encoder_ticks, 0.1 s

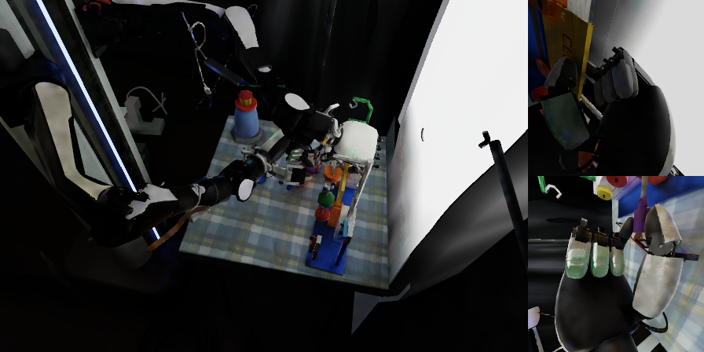R joints -35 -80 67 -32 26 -116, 500 18 81, 57 12 -81, -6 -98 -19, 18, tips 50 99 67, 58 64 77, 27 85 -4, 45 78 -12, 57 81 -32. L joints 6 -107 97 68 57 0, 589 -6 135, 8 -26 -96, 100 3 7, 6, tips 38 -89 70, 39 -60 75, 18 -76 6, 34 -76 -8, 48 -75 -21. Camera 505 -573 815, -13 59 -79, 98 21 0
1655,1135,2808,1684,2338,724,18,50,99,67,58,64,77,27,85,-4,45,78,-12,57,81,-32,2113,828,3155,2827,2691,2049,6,38,-89,70,39,-60,75,18,-76,6,34,-76,-8,48,-75,-21

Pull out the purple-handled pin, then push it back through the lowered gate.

1655,1135,2808,1684,2338,724,4,50,99,67,58,64,77,27,85,-4,45,78,-12,57,81,-32,2124,826,3159,2833,2684,2036,0,38,-89,70,39,-60,75,18,-76,6,34,-76,-8,48,-75,-21
